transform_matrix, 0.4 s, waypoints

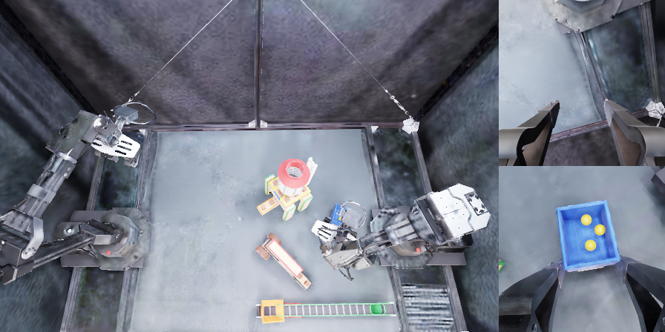R 41 -260 38, 61 -31 -73, -49 -87 -4, 52. L 187 400 235, 0 0 -100, 34 94 0, 55. Camera -188 18 1056, 40 2 -92, 0 -100 -2
right matrix: 0.626 -0.490 0.607 0.041 -0.384 -0.871 -0.306 -0.260 0.679 -0.042 -0.733 0.038; gripper: 0.052
left matrix: -0.940 0.341 -0.004 0.187 0.341 0.940 0.001 0.400 0.004 0.000 -1.000 0.235; gripper: 0.055

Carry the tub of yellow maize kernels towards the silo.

right matrix: 0.609 -0.493 0.621 0.045 -0.347 -0.870 -0.350 -0.272 0.713 -0.003 -0.701 0.031; gripper: 0.012
left matrix: -0.940 0.341 -0.003 0.187 0.341 0.940 0.001 0.400 0.003 0.000 -1.000 0.235
